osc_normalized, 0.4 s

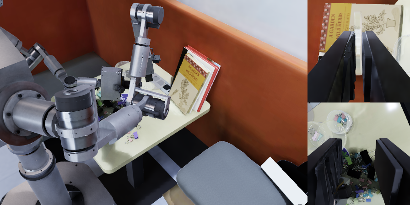R 431 -135 262, 20 7 -98, -50 -85 -17, 30. L 441 -52 147, 80 -59 -13, -19 -5 -98, 6. Camera -107 -822 939, 46 56 -69, 77 -64 -1

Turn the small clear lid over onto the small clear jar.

[0.000, 0.000, 0.000, 0.000, 0.000, 0.000, 0.17, 0.034, 0.003, -0.019, -0.324, 0.281, 0.067, 1.00]
